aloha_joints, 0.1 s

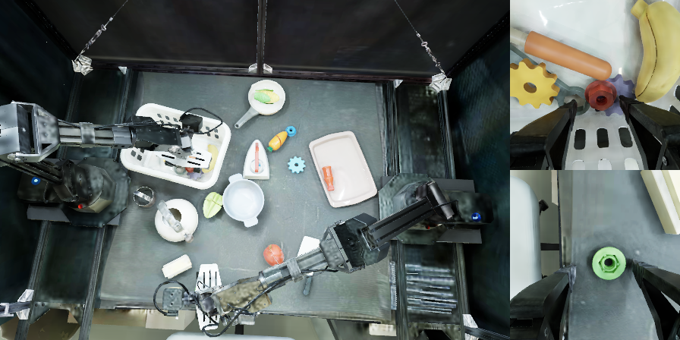R joints 25 55 -47 -9 61 25, -261 122 17, -3 35 -94, 100 8 0, 58. L joints 18 2 40 1 49 -62, 87 197 33, 1 1 -100, -19 -98 -1, 44. Camera -164 -11 962, 26 1 -97, 5 -100 0
[0.322, 0.035, 0.689, 0.017, 0.852, -1.081, 0.72, 0.444, 0.968, -0.819, -0.151, 1.069, 0.431, 0.96]

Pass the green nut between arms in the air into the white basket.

[0.322, 0.035, 0.689, 0.017, 0.852, -1.081, 0.73, 0.435, 0.975, -0.823, -0.149, 1.062, 0.431, 0.97]
